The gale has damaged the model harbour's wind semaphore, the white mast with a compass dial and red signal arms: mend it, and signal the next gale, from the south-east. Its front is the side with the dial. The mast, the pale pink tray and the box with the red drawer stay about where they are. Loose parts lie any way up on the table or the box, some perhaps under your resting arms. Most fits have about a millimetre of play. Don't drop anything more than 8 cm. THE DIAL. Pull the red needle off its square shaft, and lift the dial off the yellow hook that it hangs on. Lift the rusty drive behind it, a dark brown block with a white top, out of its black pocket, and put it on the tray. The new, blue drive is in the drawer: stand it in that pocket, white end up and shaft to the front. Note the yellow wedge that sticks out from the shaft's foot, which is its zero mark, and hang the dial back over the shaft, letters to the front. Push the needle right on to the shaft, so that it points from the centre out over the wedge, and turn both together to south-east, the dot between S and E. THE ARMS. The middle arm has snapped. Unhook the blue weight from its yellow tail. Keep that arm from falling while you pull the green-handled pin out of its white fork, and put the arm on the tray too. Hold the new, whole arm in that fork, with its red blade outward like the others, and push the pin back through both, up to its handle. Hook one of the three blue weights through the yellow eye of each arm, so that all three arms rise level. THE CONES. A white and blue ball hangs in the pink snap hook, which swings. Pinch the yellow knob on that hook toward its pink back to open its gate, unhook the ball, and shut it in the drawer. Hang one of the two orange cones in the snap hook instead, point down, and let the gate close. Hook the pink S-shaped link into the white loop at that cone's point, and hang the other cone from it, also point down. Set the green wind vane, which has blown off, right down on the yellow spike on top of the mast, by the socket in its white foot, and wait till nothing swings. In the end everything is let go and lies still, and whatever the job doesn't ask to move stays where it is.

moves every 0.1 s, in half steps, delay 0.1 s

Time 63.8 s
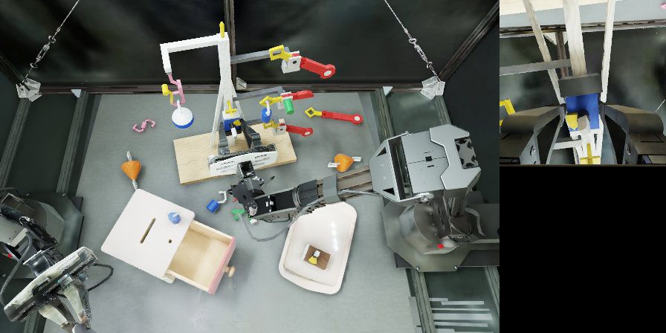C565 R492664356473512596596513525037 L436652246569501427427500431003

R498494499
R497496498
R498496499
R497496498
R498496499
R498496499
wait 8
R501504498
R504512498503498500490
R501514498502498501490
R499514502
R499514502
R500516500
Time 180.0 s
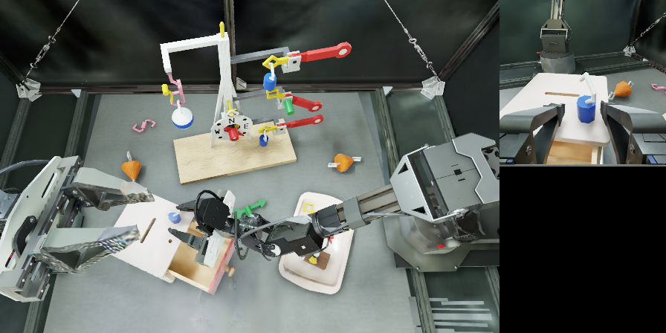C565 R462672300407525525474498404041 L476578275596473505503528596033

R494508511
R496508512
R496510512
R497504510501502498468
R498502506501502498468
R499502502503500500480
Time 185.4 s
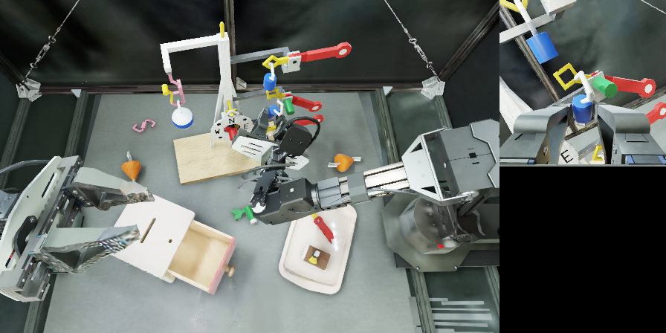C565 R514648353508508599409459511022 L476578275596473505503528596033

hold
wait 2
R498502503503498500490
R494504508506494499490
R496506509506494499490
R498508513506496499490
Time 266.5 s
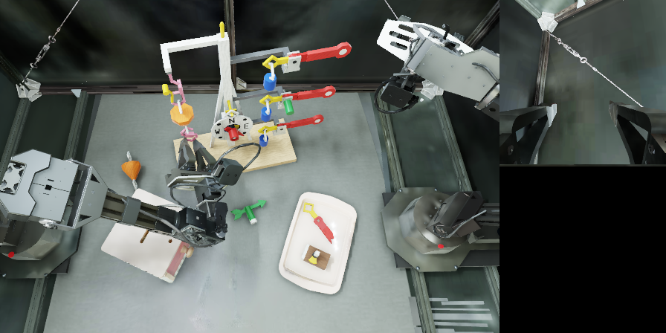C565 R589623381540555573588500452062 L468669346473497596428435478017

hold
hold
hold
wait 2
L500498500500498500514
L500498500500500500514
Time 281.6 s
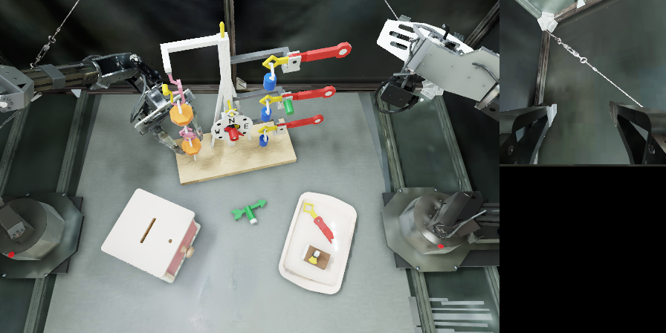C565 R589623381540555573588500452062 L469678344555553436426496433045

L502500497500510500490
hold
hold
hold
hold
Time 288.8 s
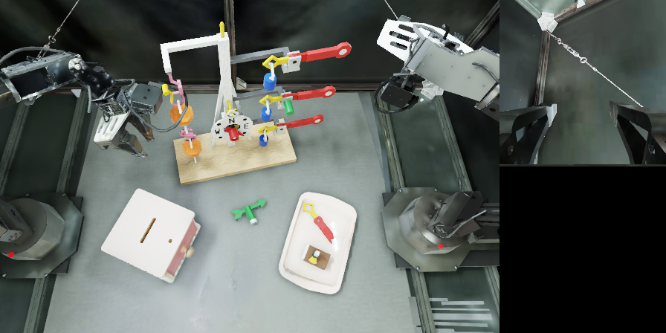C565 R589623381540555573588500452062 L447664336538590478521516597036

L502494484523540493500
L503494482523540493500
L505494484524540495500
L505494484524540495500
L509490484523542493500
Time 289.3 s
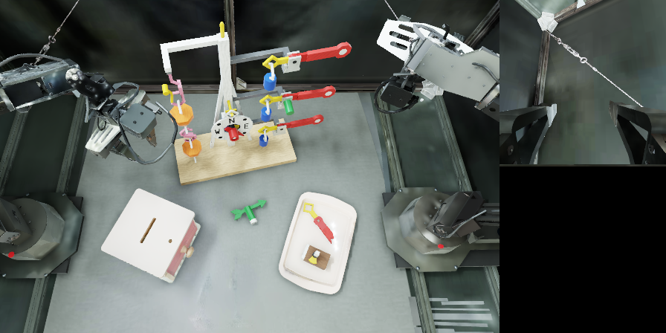C565 R589623381540555573588500452062 L448663333536591481551497586036

L512488487523542493500
L515494487521540496500
L517502485517540498500
L521500486518542496500
L524500485520542497500
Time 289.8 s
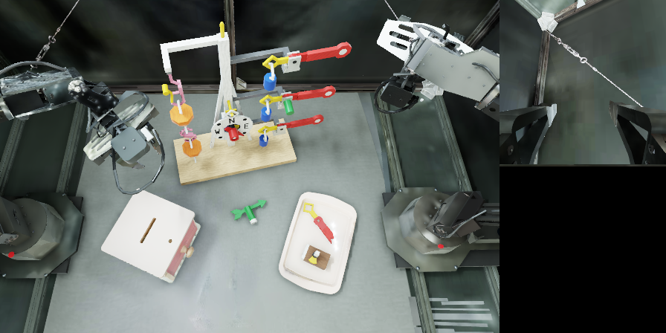C565 R589623381540555573588500452062 L450663329533593483576484563036

L528498483520542497500
L531498483518542496500
L535504484517542498500
L542506481516542499500
L546510482512538501500
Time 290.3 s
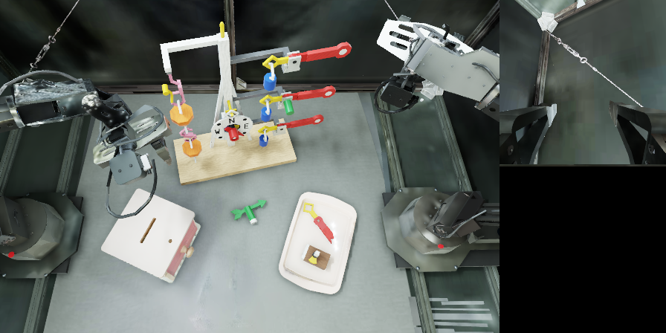C565 R589623381540555573588500452062 L456665324529594485592477532036

L549510482509534502500
L551516483506526502500
L556520482505522504500
L559522482501514506500
L559524485498506506500
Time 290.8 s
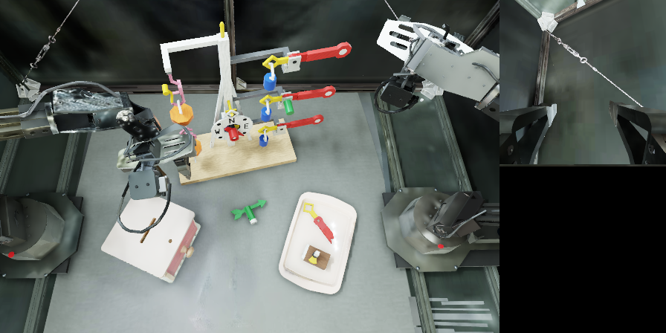C565 R589623381540555573588500452062 L467670319522596482597480511036

L557524488495500506500
L557524488495496506500
L558524486494494505500
L560524488494492505500
L560526488492488507500
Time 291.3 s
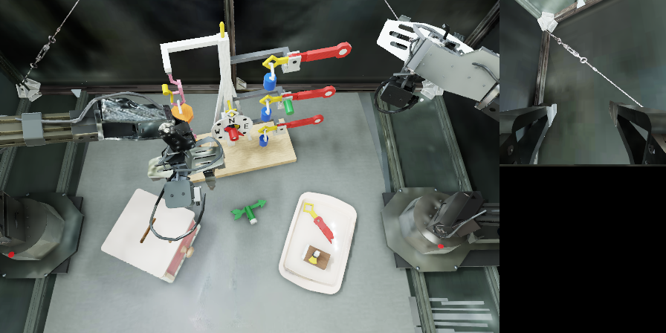C565 R589623381540555573588500452062 L478678317517596478598486514036

L558526486492486507500
L558524486492486504500
L558524486492486504500
L560524488490484503500
L557524488489482504500
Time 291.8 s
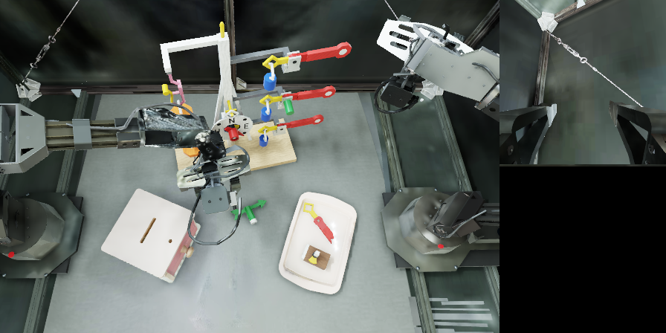C565 R589623381540555573588500452062 L490686314514595473596493526036

L557524488490480503500
L558522489490480503500
L560514488492482501500
L557508488493482500500
L540496490497488498500
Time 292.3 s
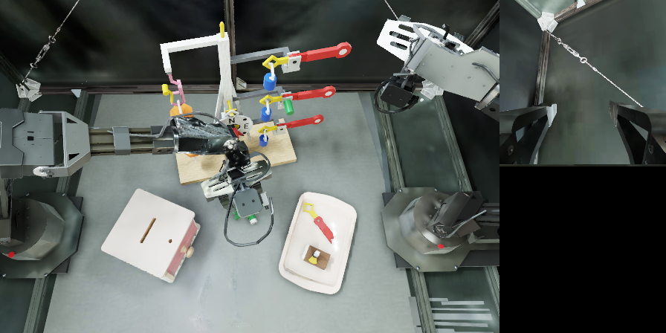C565 R589623381540555573588500452062 L501694312514594468592500540036

L522488494498496496500
L512484497
L510484500
L510482500
L509482502
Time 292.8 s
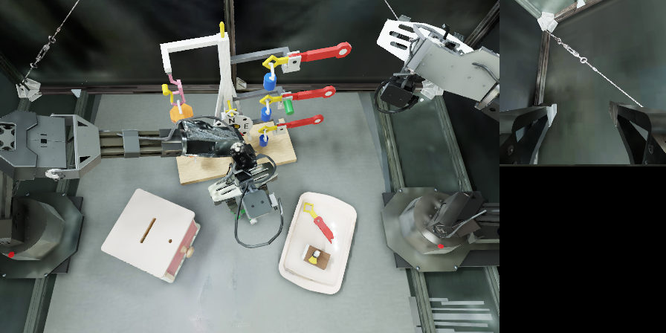C565 R589623381540555573588500452062 L503694311515593467591500542036

L507486500
L503488500
L501490498
L501490498
L501492498
L501492498
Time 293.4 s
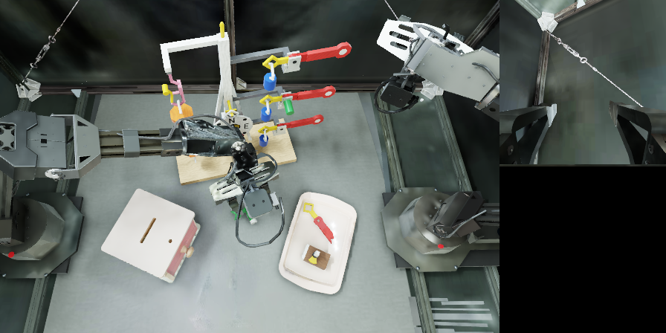C565 R589623381540555573588500452062 L503694312516593467591499542036

L501494498
hold
hold
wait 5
L498524496
L497550490
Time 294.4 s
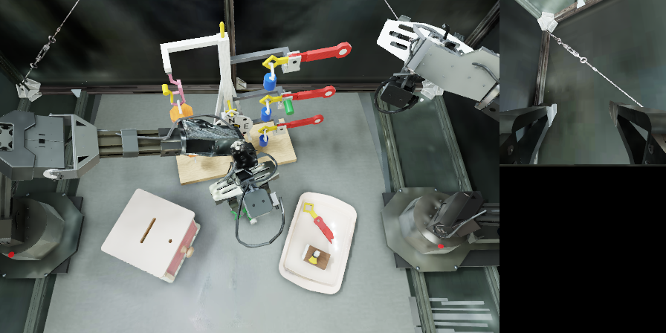C565 R589623381540555573588500452062 L504693311517593467591498542036

L498560486
L496568482499502504500
L495558486498502506500
L498544489
L495534496
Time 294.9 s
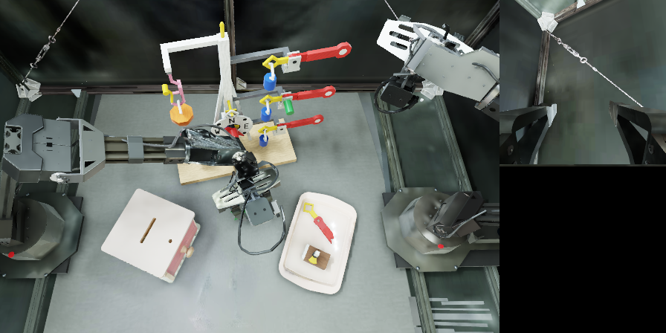C565 R589623381540555573588500452062 L505700309518593467591497542036

L497524498
L498520499
L497520500
L496520499
L497518500
L497514500500500503469
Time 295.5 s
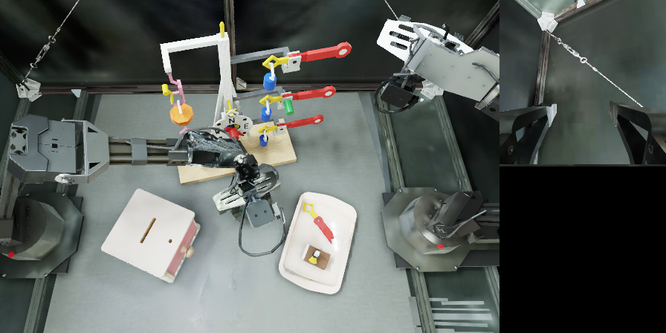C565 R589623381540555573588500452062 L505702309517593467591499542036

L498508499502500501469
L498506499500500500483
L497504500500500500491
L497504500500500500491
L496504499499500502491
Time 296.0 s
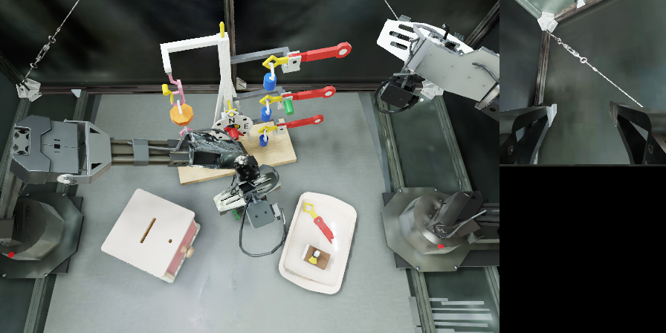C565 R589623381540555573588500452062 L506703309517593467591498542015

L496504499
L496504499
L497504500
L496504499
L497504500
L497504498
hold
L496504499
L502468501501500498490
L508434503504498495490
L506404512512506491490
L510378520519514485490
L505368529529524482490
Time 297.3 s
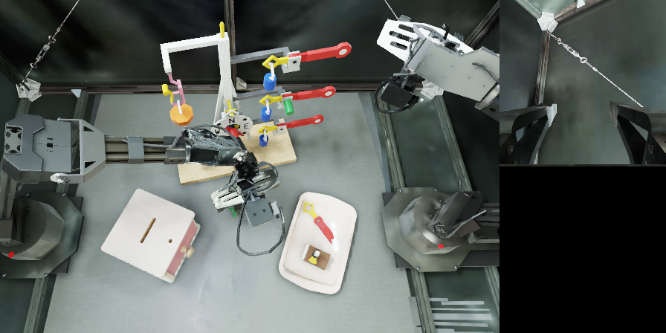C565 R589623381540555573588500452062 L504694310515594470592497539015

L501366538537530481490
L496350548547534478490
L492334557555536477490
L490322560559534475490
L486322562560532478490
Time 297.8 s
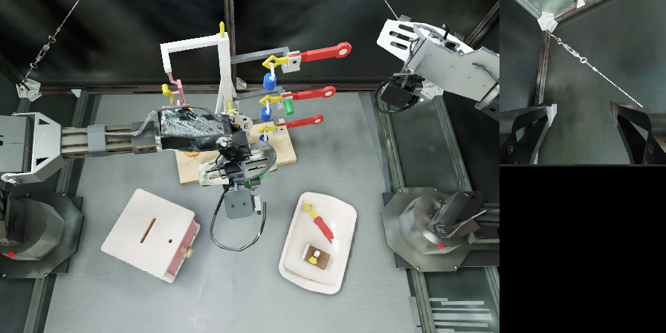C565 R589623381540555573588500452062 L500668320521598498597479509015

L484322563561528476490
L484324568563524477490
L482322569563520477490
L481322571563518477490
L479324574563516480490
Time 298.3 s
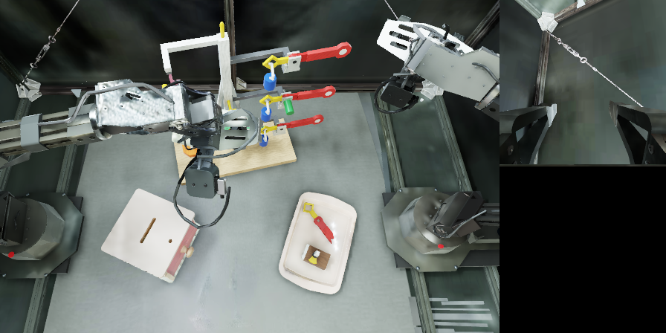C565 R589623381540555573588500452062 L496635333535587534593472477015

L476326577565514481490
L477326580567512481490
L477326580571512483490
L482342577565510487490
L481360571559508492490
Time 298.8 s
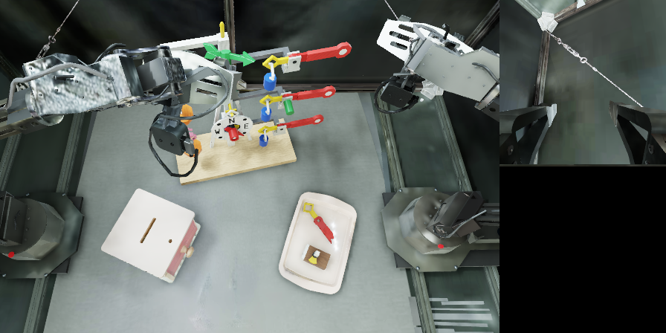C565 R589623381540555573588500452062 L492605349547561564587482454015

L483380572555504497490
L480388573556502500490
L491442551540502497490
L500496530522502497490
L502508514511500498490
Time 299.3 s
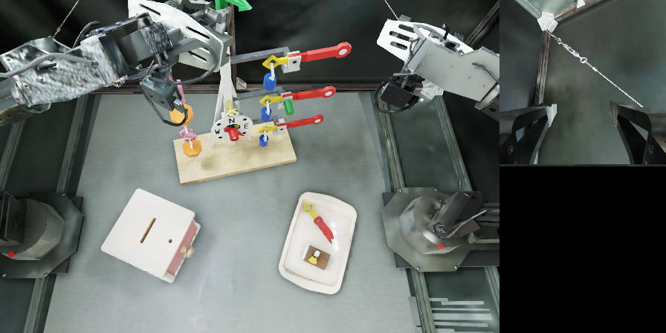C565 R589623381540555573588500452062 L492593360549540578585499447015

L498496509507500498490
L494482508505498496490
L494480508505498496490
L491478508506498495490
L492478507505498494490
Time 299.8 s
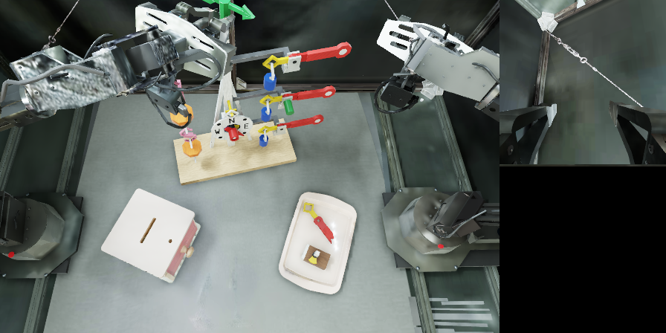C565 R589623381540555573588500452062 L492595360549539578584501446015

L492482507
L494488505
L496492505
L499494502
L500496500
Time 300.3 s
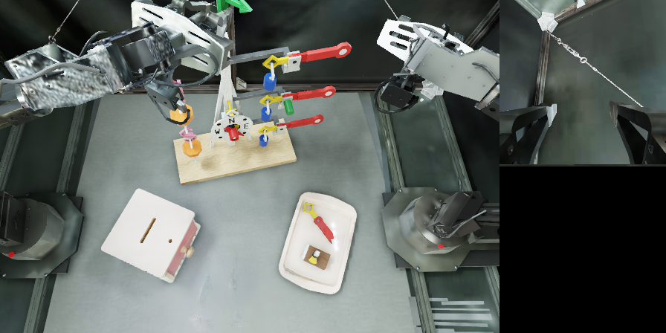C565 R589623381540555573588500452062 L491593361549537579585500447015

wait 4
L498504499
L497510500499498502490
L497512500
L497518500
L497516500
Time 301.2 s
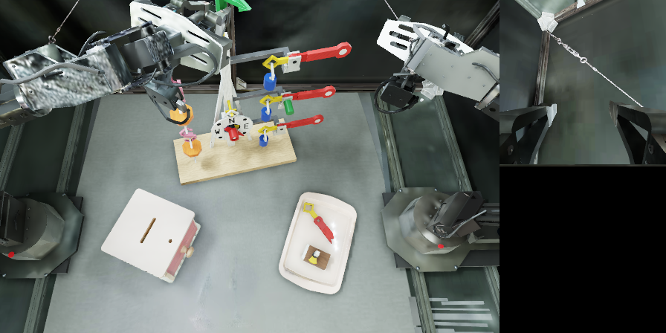C565 R589623381540555573588500452062 L491593361549537579585499448015

L498510499
L498508499
L500506500
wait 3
L500504500
L500504500
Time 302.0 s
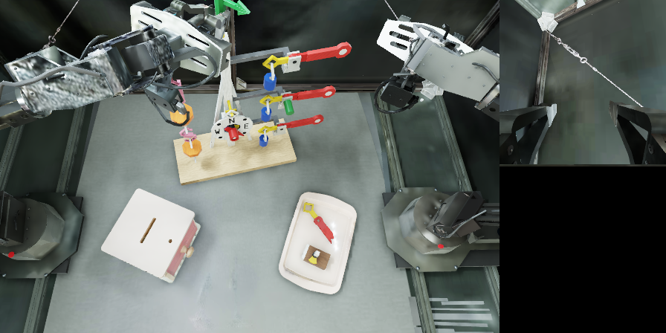C565 R589623381540555573588500452062 L490594361548537579585500448015

hold
L500506500
L500508500
L500508500
L500508500
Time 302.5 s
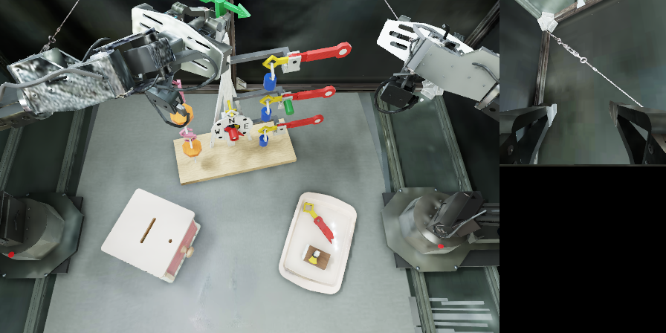C565 R589623381540555573588500452062 L491596361548538579585501448015

L500506500
hold
hold
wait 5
R525490477502508501500 L500512500
R549482452500516503500 L500520500
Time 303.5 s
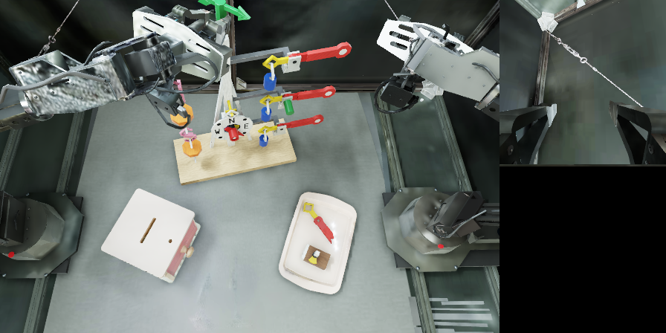C565 R589622381541555573587500451062 L490597361548537579585500448015

R569478432500522503500 L501526498
R576482427500524500500 L503530500499500502490
R571488433498524496500 L500522500
R562492442498522496500 L500518500
R539498465497514498500 L500510500
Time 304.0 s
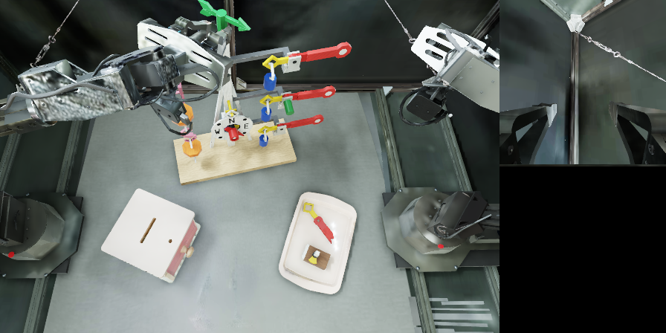C565 R604617366552555565578501437062 L491603361548538579585500448015

R518502483498506499500 L500504500
R505504496
R501504498
R501504498 L500502500500500500514
L500502500500500500512
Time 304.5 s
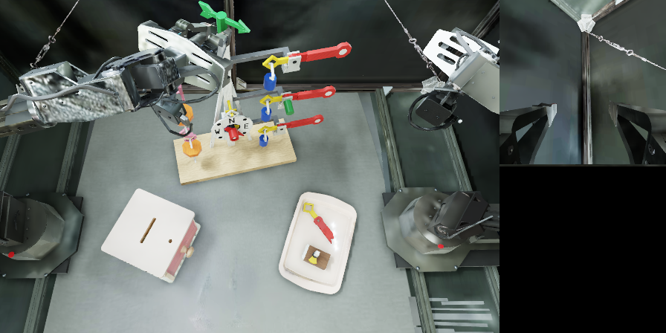C565 R607617364553556564576501435062 L491603361548538579585500448017

R500504500 L500500500500500500508
hold
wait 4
L489490479
L476480459
L464476442500500503500
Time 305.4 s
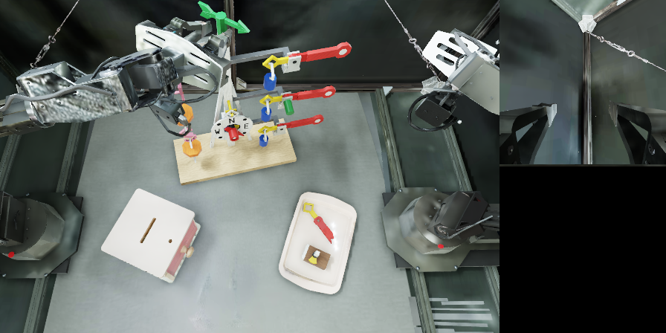C565 R607618364554556563576500435062 L488601359547538580586500449026

L458478433504500505500
L441482432506496509500
L427482427507496510500
L410478414507498510500
L397478404510500510500
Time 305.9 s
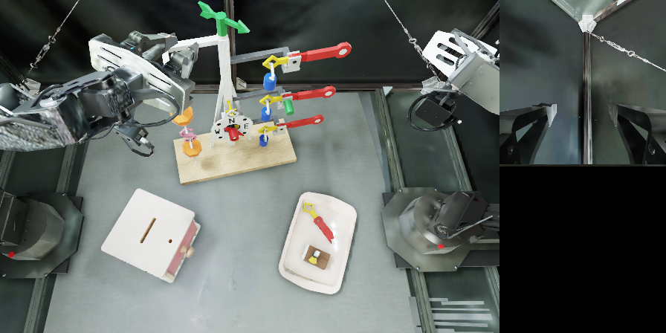C565 R607617364554556563576500435062 L473595344544537582587506451026

L389476401508504506500
L389478401505508504500
L393480406498516499500
L397484411495524496500
L411490425491530496500
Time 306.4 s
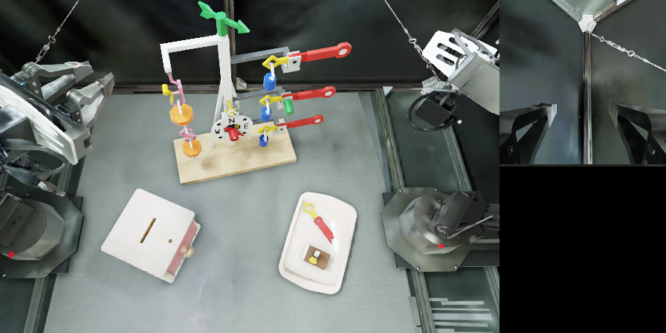C565 R607617364554556563576500435062 L447588324552536578582505443026

L424494435486532495500
L460500460493520500500
L490506477500510503500
L507510488504502505500
L512510487504500505500
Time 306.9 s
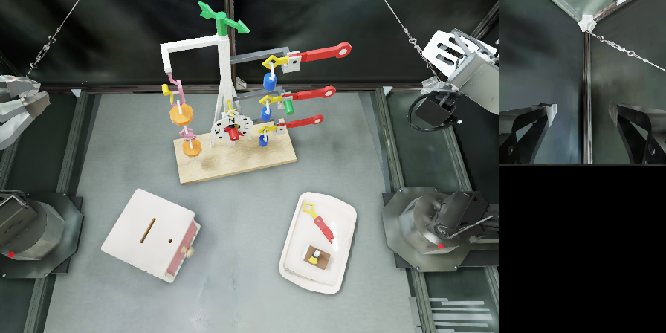C565 R607617364554556563576500435062 L436586317564538566573497432026

L512510487505500506500
L514510485505500506500
L510508487
L506506492
L505504494
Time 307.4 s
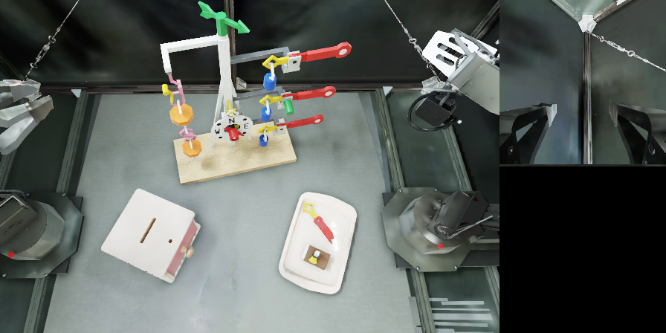C565 R607617364554556563576500435062 L437587316563539567573500432026

hold
hold
hold
hold
R461516498489482482460
R420534497475462463460
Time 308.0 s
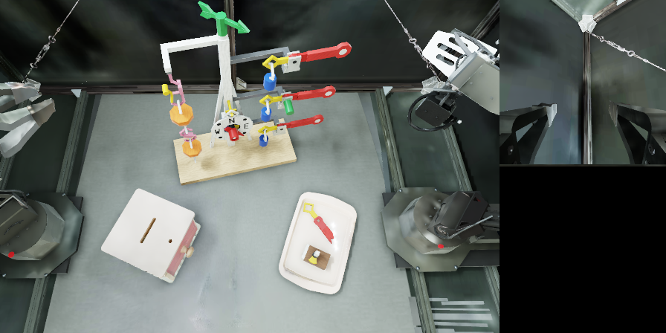C565 R605618364554555564577498437049 L437588316563539567573500432026

R380548492471442445460
R367552487473434437471
R361552477480430430484
R359550473487428425500
R359548468497426422500
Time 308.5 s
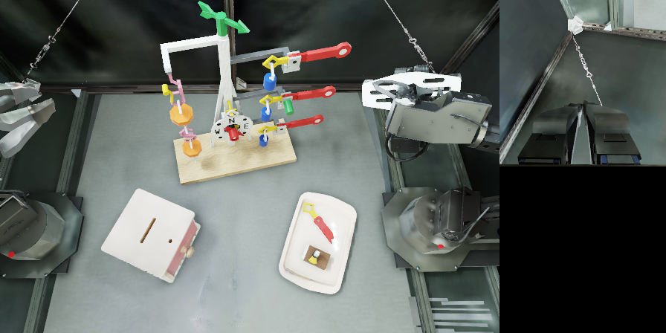C565 R575630361543545579584448484000 L437588316563539567573500432026

R358546465505424421500
R360544459515424421500
R361544455522424421500
R371540452529428426500
R379536451530432430500
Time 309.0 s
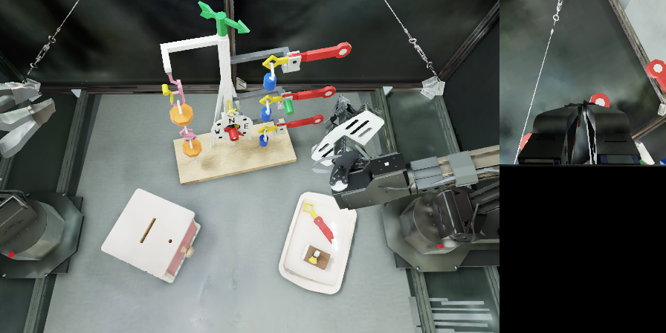C565 R543641351509518598537408513000 L437588316563539567573500432026

R401528458529444442500
R421522462528454453500
R442508486520468470500
R456498509516476482500
R479494514510488490500
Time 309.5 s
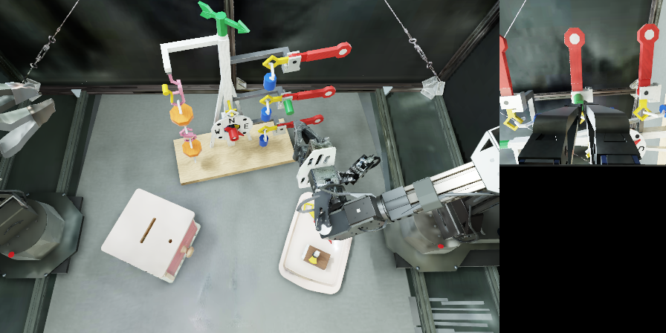C565 R524646345478503598504400503000 L437588316563539567573500432026

R498494513505496494500
R504494508
R506494505
R508492506
R506492505
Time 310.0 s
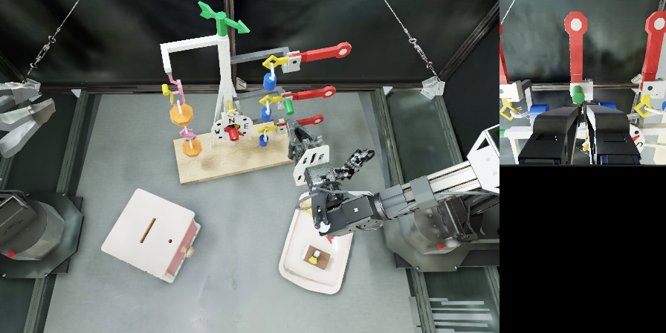C565 R523647346476502597501400502000 L437588316563539567573500432026

R508492506
R505494504
R503494502
hold
hold
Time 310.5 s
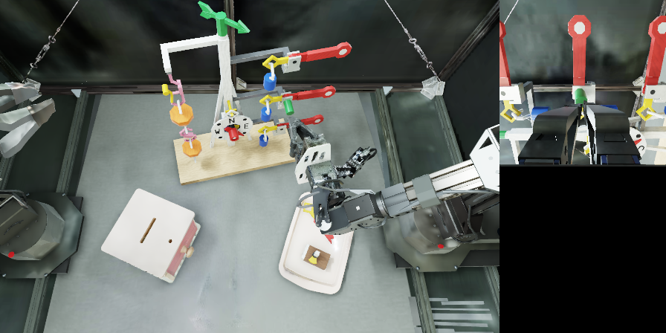C565 R524646346477501597501400501000 L437588316563539567573500432026

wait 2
R498500503
R500500507500500503500
R498500509
R499502512
R497504510
R498504509
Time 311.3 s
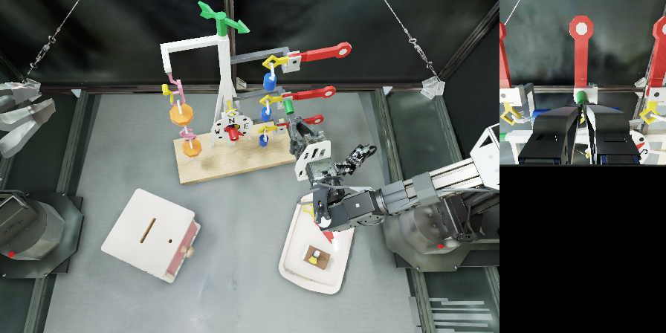C565 R524645348477500597501400501000 L437588316563539567573500432026

R498504509
R499502512
R499502512
R500500500500500500500
hold
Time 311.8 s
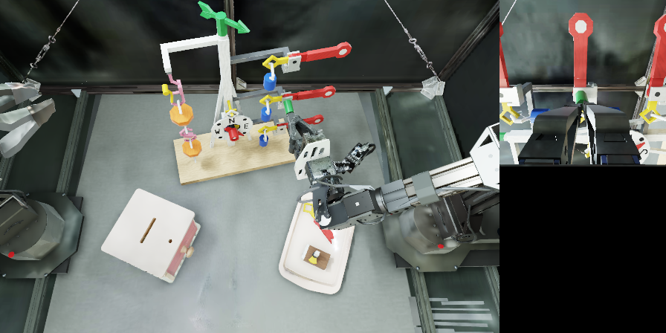C565 R523646348476500597501400501000 L437588316563539567573500432026

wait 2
R506496482499500502520
R513492462499500502520
R523486447500498500540
R525484444500498500540
R525486454500498500531
R516494472498500499513
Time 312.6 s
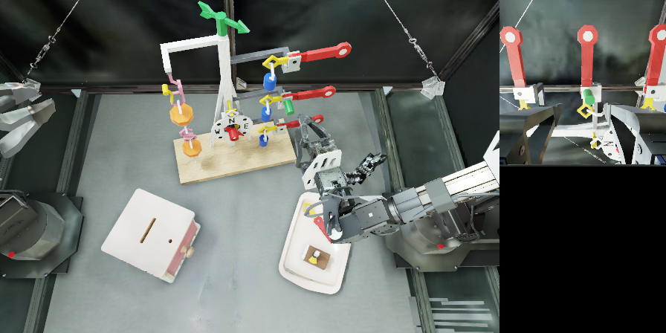C565 R528642340477500597502400500058 L437588316563539567573500432026

R513494477
R514494478
R514494478
R511496478
R509496482
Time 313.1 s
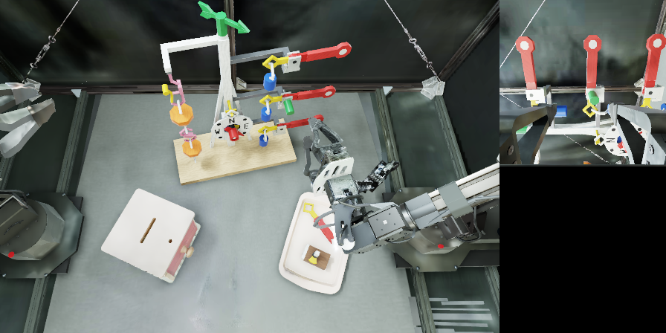C565 R532640337477500597502400501061 L437588316563539567573500432026

R507498480
R507498480
R507498480
R505500486
R502502491
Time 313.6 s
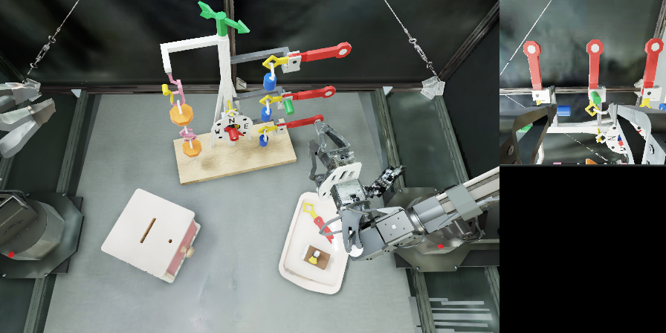C565 R534639334477500597502400501061 L437588316563539567573500432026

R499504494
R498502493
R498504493
R498504493
R498504493
R500504497
hold
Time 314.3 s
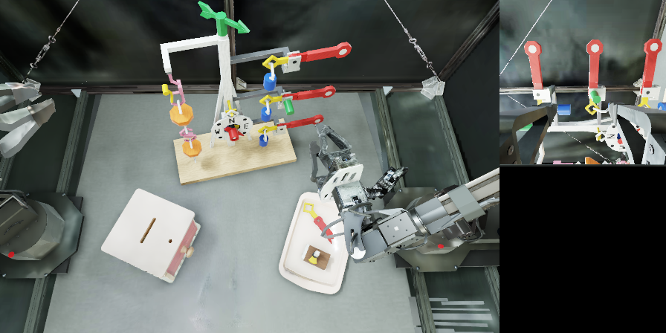C565 R534639333477501597502400501061 L437588316563539567573500432026

hold
hold
hold
hold
hold
